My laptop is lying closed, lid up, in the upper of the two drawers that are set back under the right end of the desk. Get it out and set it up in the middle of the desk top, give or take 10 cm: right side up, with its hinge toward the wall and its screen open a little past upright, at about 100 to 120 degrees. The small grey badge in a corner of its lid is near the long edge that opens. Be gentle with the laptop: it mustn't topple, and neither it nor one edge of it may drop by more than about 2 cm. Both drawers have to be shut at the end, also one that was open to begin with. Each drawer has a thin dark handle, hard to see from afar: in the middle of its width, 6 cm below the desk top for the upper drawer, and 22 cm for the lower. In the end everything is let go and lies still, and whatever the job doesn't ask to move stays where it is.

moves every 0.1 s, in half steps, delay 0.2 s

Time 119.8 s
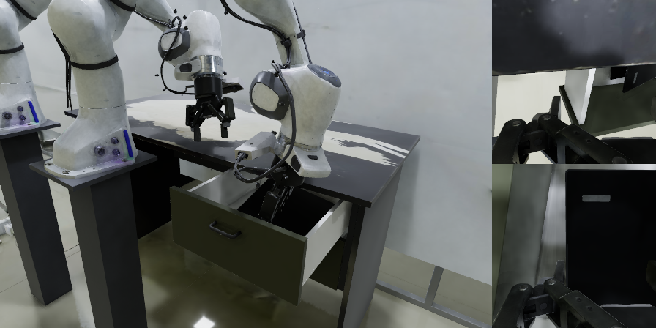C523 R517606411477597510542500591081e475451450 L479577457508591458584472453088e382468539

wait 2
L496512493503500500491
L491524483501498499491
L487544468501498496475
L481564454503496494484
L478576448503494494472
L478578448503494494487
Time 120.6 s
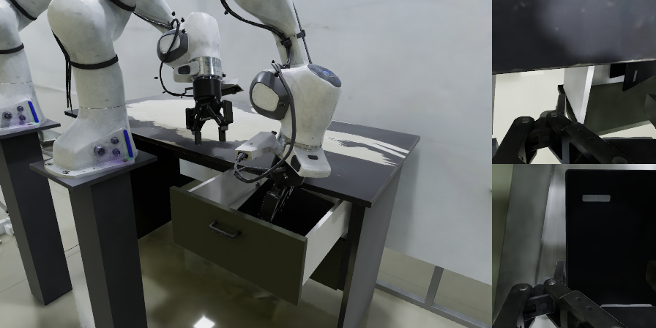C523 R517606411477597510542500591081e475451450 L478579455509590458583470452071e383469538

L485570458503494497485
L493562470501494499500
L503552483503494500500
L513548487503494500500
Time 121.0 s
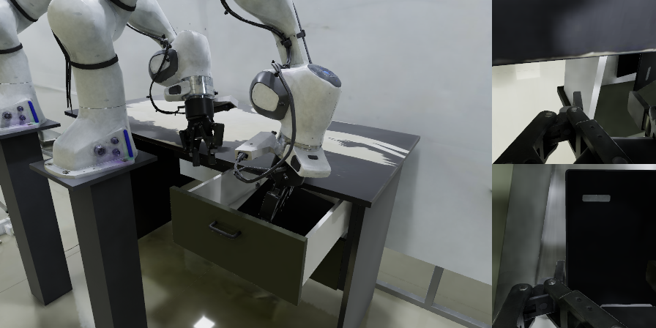C523 R517606411477597510542500591081e475451450 L475590447511590458582467452049e385474533

L517544488503494500500
L518540487503494500500
L515536487503494500500
L514528491503494500500
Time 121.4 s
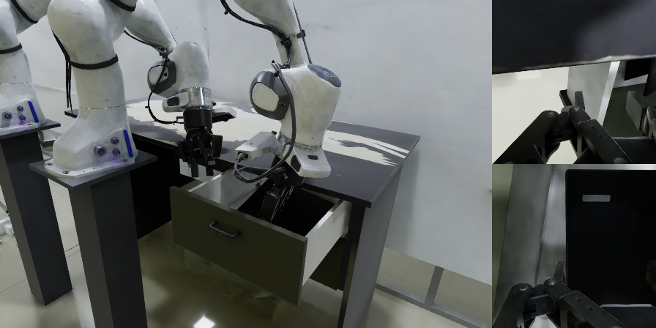C523 R517606411477597510542500591081e475451450 L474596444511590458582468452047e387478530

L513524493503494500500
L513522496503494500500
L511522494503494500500
L511524494503494500500
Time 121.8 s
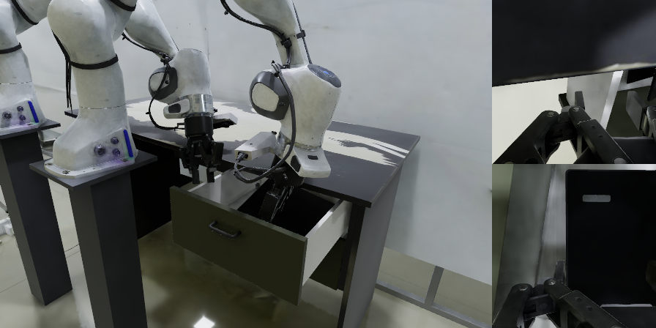C523 R517606411477597510542500591081e475451450 L475600443511590458582468452047e388482529

L510524493504494499500
L510518496503494497500
L510514496501494499500
L508508500503494500500
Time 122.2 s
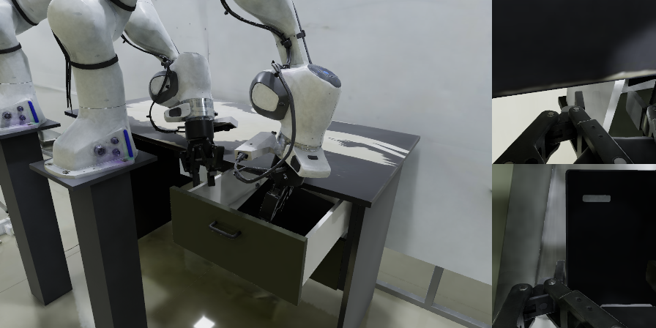C523 R517606411477597510542500591081e475451450 L475602442511590458582468453047e388484528

L509506503503494500500
L507506501503494500500
L507506501503494500500
L506506500
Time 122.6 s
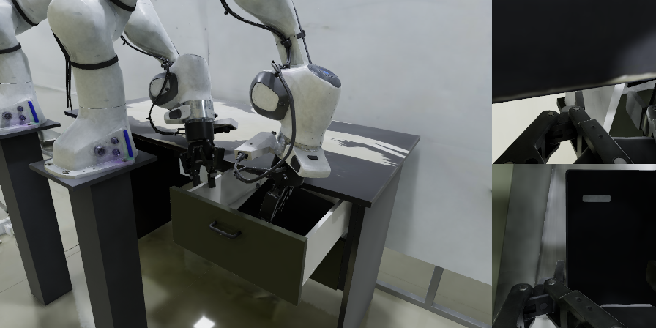C523 R517606411477597510542500591081e475451450 L476602442512590458582467453047e389484527

L504504499
hold
hold
hold
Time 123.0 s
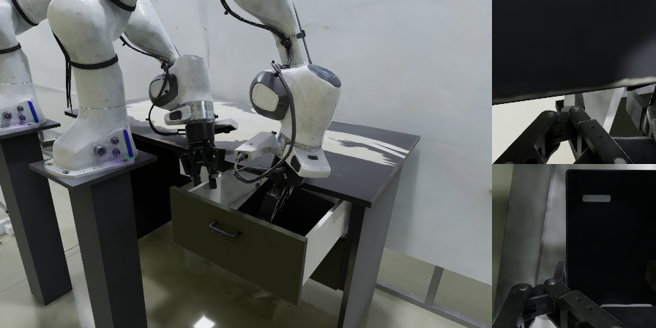C523 R517606411477597510542500591081e475451450 L476603441513590459583468454047e389485526

hold
hold
hold
hold
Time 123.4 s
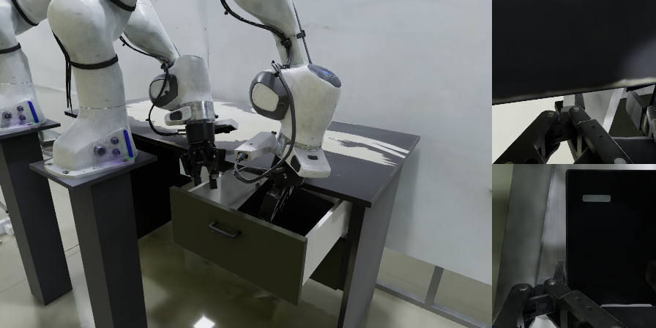C523 R517606411477597510542500591081e475451450 L477603442513590460583468455047e389485525

L499500501500502500460
L499500501500502500460
L499500501500500500460
L499500501500500500468
L499500501500500500481
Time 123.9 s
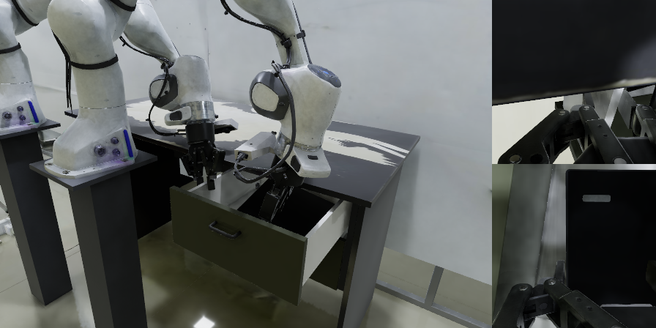C523 R517606411477597510542500591081e475451450 L477603442513591460583468454025e389485525

L499500501500500500481
L499500501500500500481
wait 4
L496500496
L493500493
L490500487
L484500482
L480500475
L477500469
L473500465
L471500464
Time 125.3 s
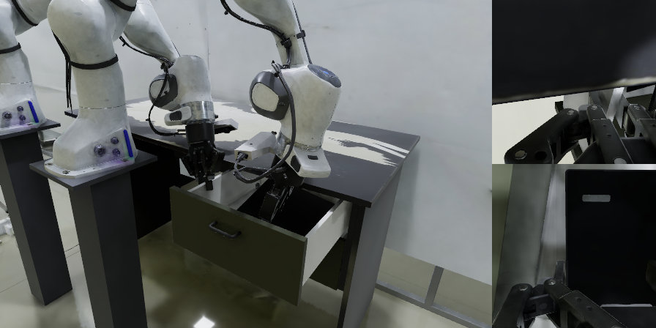C523 R517606411477597510542500591081e475451450 L477603441513591460583468454019e389485525

L474500466
L471500461
L467500457
L465500455
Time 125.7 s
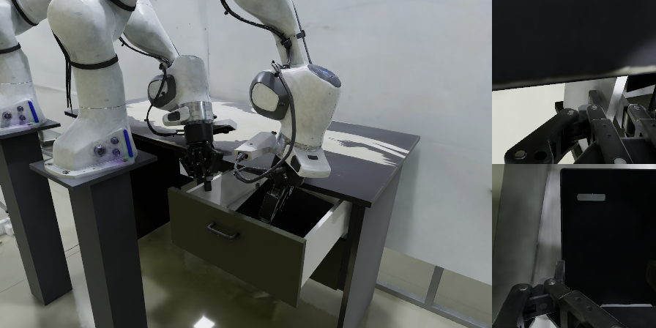C523 R517606411477597510542500591081e475451450 L476603440513591460583467454019e389484525

L465500455
L465500455
L465500455
L465500455
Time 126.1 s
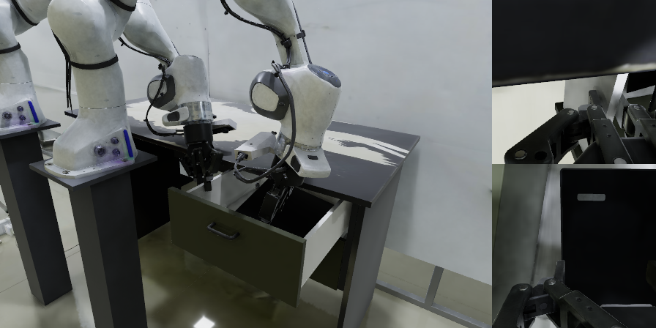C523 R517606411477597510542500591081e475451450 L476603440514591461583467454019e388484524

L465500455
L465500455
L465500455
L465500455
L465500455
L465500455
L465500455
L465500455
R500502497 L465500455
R503504494 L465500455
R504508487499500501500 L465500455
R507512482496500501500 L465500455
R505514477 L465500455
R505514474494500503500 L465500455
R503518477 L465500455
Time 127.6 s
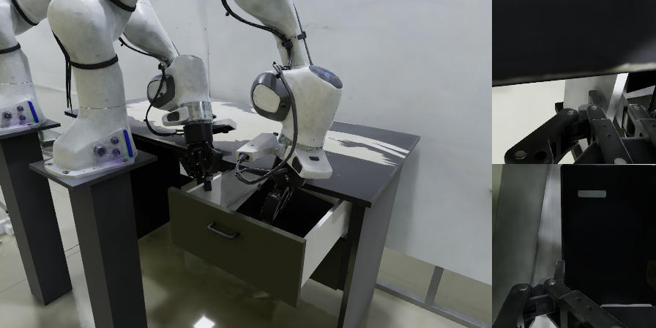C523 R517607410477597510542501591081e476452450 L476603440514591461583467454019e388484524

R498522482 L465500455
R494524486 L465500455
R493524490 L465500455
R494522494 L465500455
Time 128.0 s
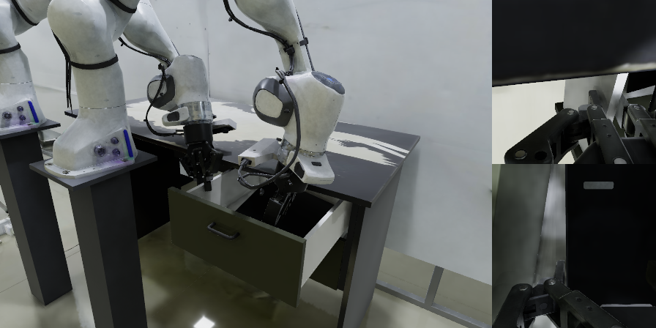C523 R518610408476597508542503591081e478454451 L476603440514591461583467454019e388484524

R497520497 L465500455
R499520499 L465500455
R499520499 L465500455
R499514499 L465500455
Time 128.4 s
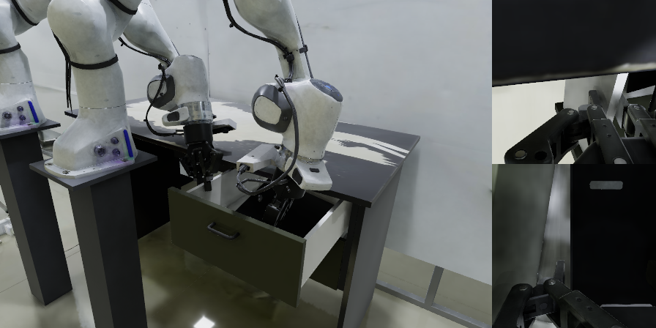C523 R517613408475597507541504591081e479456450 L476603440514591461583467454019e388484524

R501510499 L465500455
R501504499 L465500455
L465500455
L465500455
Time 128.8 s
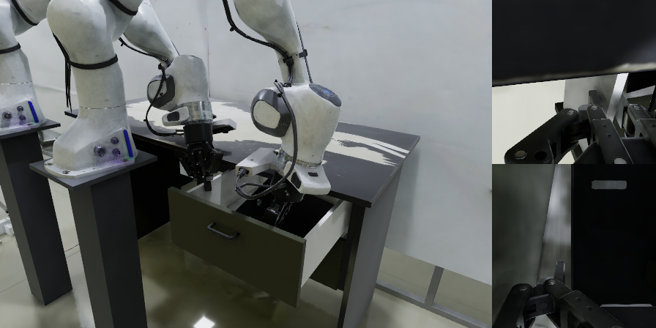C523 R516615408475597506541505591081e480458450 L476603440514591461583467454019e388484524

L465500455
L465500455
L465500455
L465500455
L465500455
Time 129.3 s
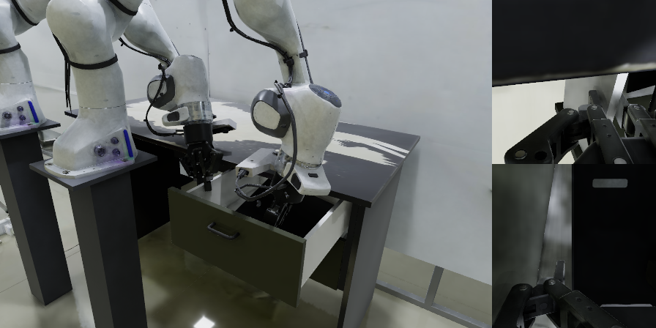C523 R516615407475597507542504591081e480458449 L476603440514591461583467454019e388484524

R501504504 L465500455
R500506503 L465500455
R497512503 L465500455
R496518501 L465500455
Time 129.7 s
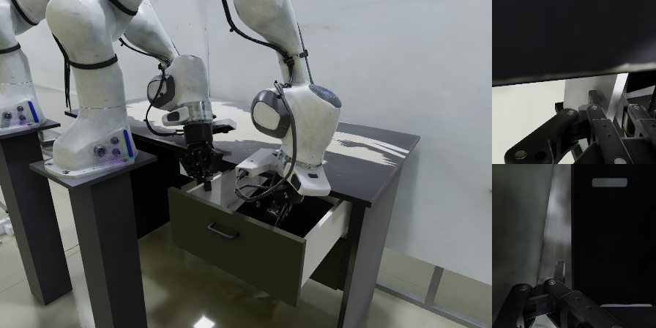C523 R517615408476597507542504591081e480458449 L476603440514591461583467454019e388484524

R493524502 L465500455
R493526502 L465500455
R493526502 L465500455
R493526502 L465500455
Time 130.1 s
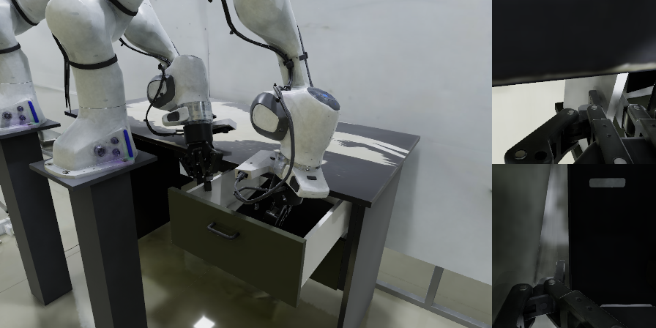C523 R516617408476597508543503590081e481459449 L476603440514591461583467454019e388484524

R494522500 L465500455
R494522500 L465500455
R494524500 L465500455
R494520500 L465500455
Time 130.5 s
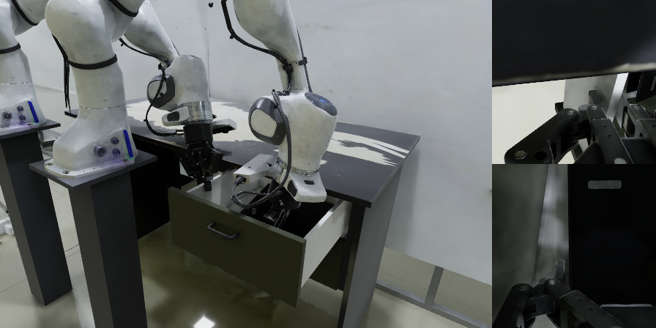C523 R516619409476597507543504590081e481460448 L476603440514591461583467454019e388484524

R496516499 L465500455
R496512499 L465500455
R497508500 L465500455
R497508500 L465500455
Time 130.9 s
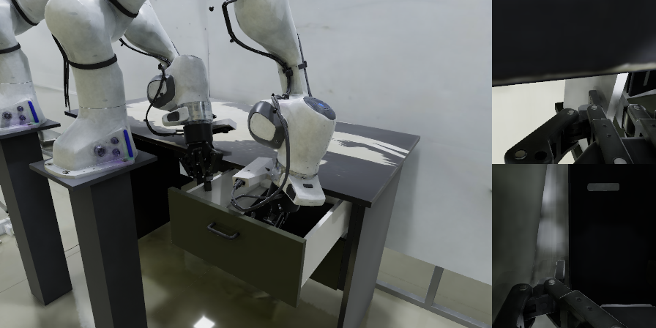C523 R515621409476597507543504590081e482462448 L476603440514591461583467454019e388484524

R497508500 L465500455
R499506499 L465500455
R499506499 L465500455
R499504499 L465500455
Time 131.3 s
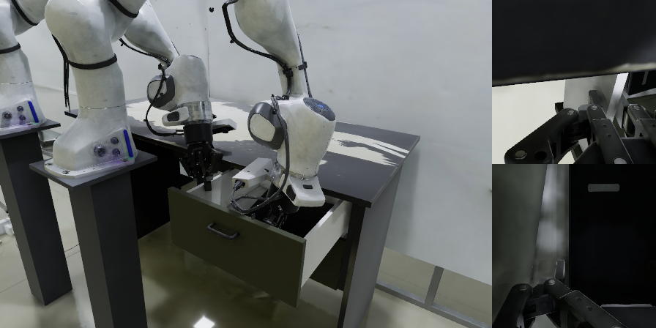C523 R515622409476597508542503591081e482462448 L476603440514591461583467454019e388484524

L465500455
L465500455
L465500455
L465500455
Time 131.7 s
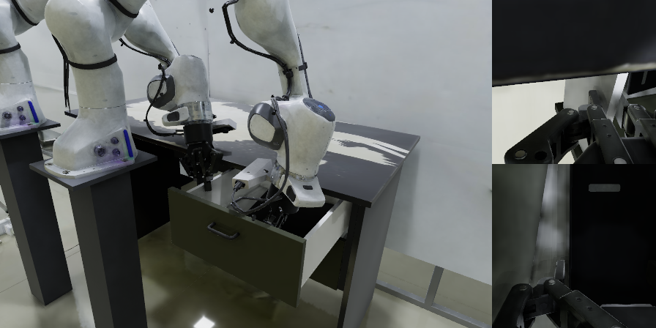C523 R515622409476597508542503591081e482462448 L476603440514591461583467454019e388484524

R500498497 L471500461
R501492499 L474498466
R503482497 L481498476
R506472497 L488498486
R508462497 L496498496
R510452496 L503498506
R510438498 L503498506497500503529
R509426503504500501500 L503498506497500503529
R510416507 L502484513497500503529
R509412508 L497470517497500503521
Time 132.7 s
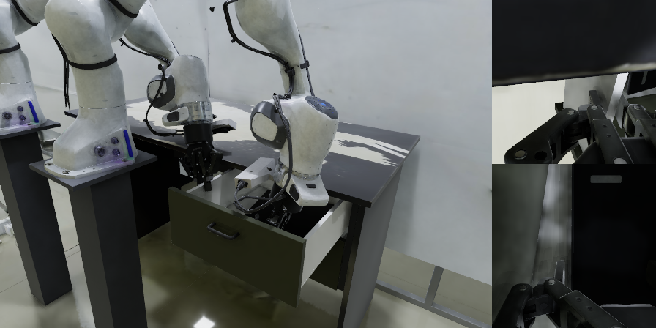C523 R517620407477597508542503591081e482461448 L476603441514591461583467454023e388484524

R506410508504500501500 L492446520497502503508
R502412507 L485428524
R493428507 L474414536500506503500
R487444507 L464406546503506503500
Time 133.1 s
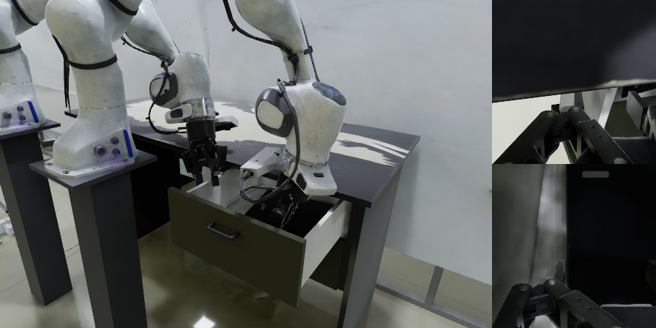C523 R521613407479597510543500590081e480457448 L478601443515590459583466457048e388483527

R480456509 L454410559504506504500
R477464509500498506500 L447422563506506506500
R477464509499498507500 L444436560504506507500
R477464509499498507500 L450456543503506506500
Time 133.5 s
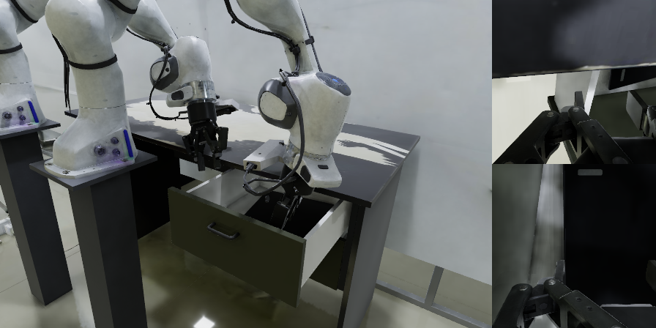C523 R522609407480597512543498590081e478455448 L478590448516589458583465457048e386475533

R482466507 L452464535503506506500
R489472509 L457468527501506504500
R493480507 L461468523501506504500
R497490503 L464468523501506504500
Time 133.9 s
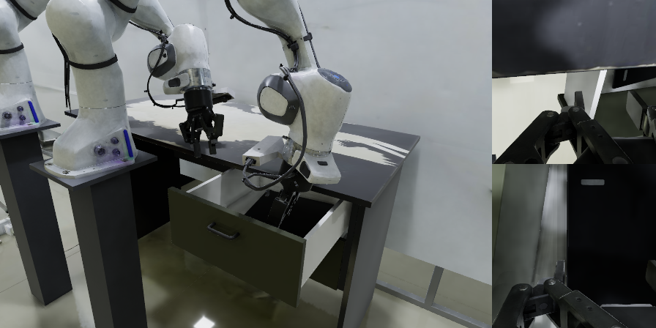C523 R520607408477597511542500591081e477453448 L475584455516590459584466457048e382469538

L466468523501506504500
R501506496 L466470520501506504500
R501508496 L468470519501504504500
R504508496 L468472519501504504500
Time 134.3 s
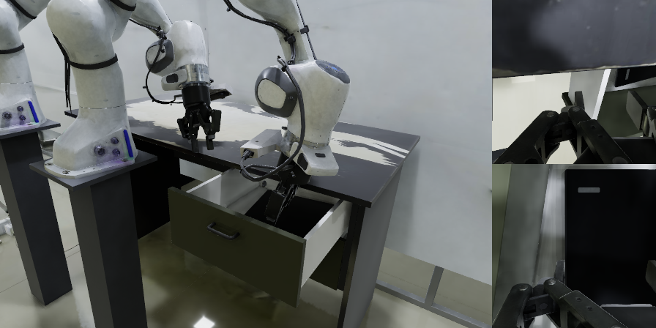C523 R519604409477597511543500590081e475450449 L473582458515590459583466456048e381466541

R504508496 L469474517501504504500
R504508496 L470476513501504504500
R504508496 L475478509501504504500
R504508496 L475480506501504504500
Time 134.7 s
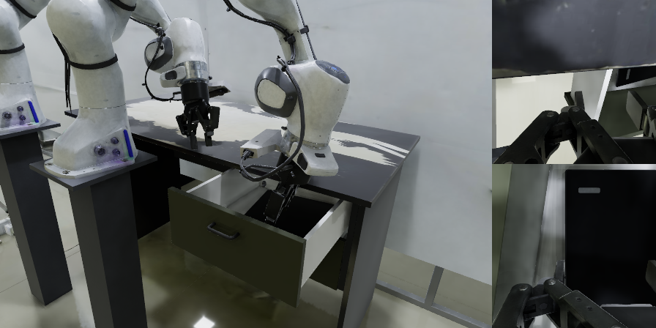C523 R519604409477597511543500590081e475451449 L472581460515590459583466456048e380464542

R504508496 L477482503501504504500
R504506496 L477482503501504504500
R504506496 L477482503501504504500
R507504496 L479484505
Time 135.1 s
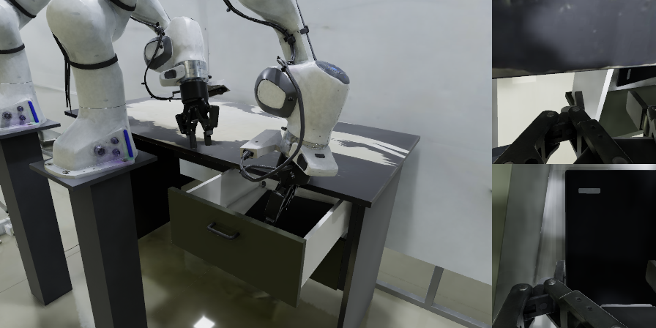C523 R519604409477597511543500590081e475451449 L471580460515590459583466456048e379463542

R507502496 L486488506
R506502497 L492492506
R504500499
hold
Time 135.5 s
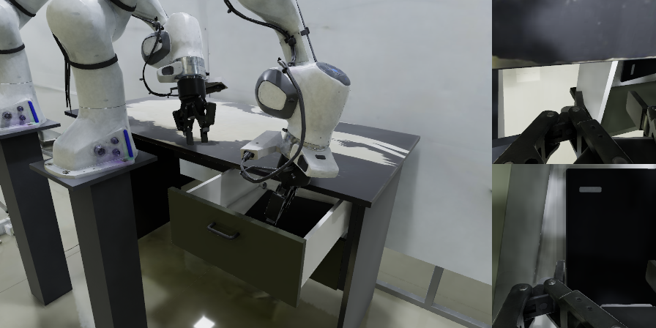C523 R519605408477597511542500591081e475451449 L469578461513591460583468454048e378461542

L503504497
L504504496
L506504494
L506504494
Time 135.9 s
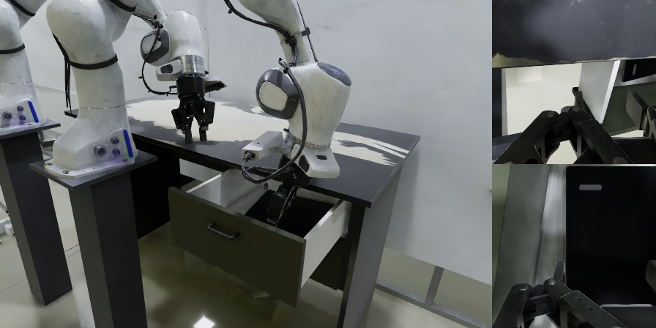C523 R520605408477597511543500590081e475451449 L468578461513591461583468454048e377460542

L506504494
L506504494
L506504494
L506504494
L506504494
L506504494
L506502494
L507502496
L506500497
L504500499
hold
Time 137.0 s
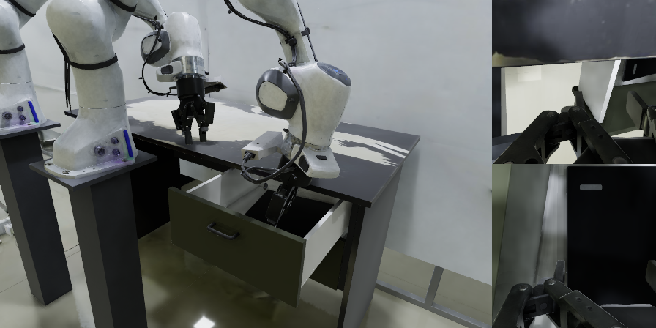C523 R520605408477597511543500590081e475451449 L468578461513591460583468454048e377460542

hold
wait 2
R494500503500510497500
R492500506500518494500
R486500512500534492500
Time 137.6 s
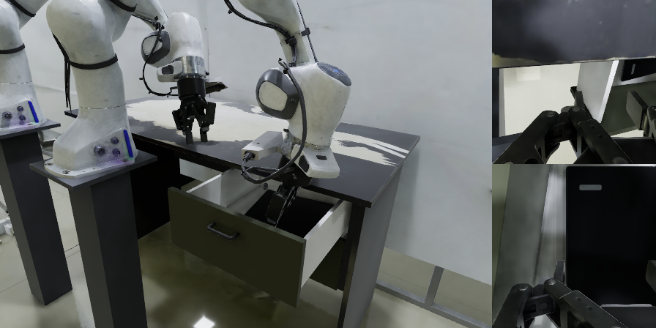C523 R520605408477597511543500590081e475451449 L469578461513591460583468454048e377461542

R482498519500544489500
R476496524501552487500
R474490530501554487500
R472484531503556486500
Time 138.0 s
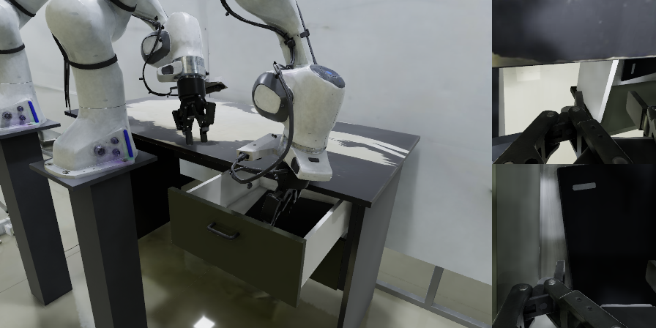C523 R519607408482598513558500581081e475451448 L469578460513591460583468454048e377461542

R472480531501556484500
R471478530501556484500
R469478529500556486500
R469480529500556486500
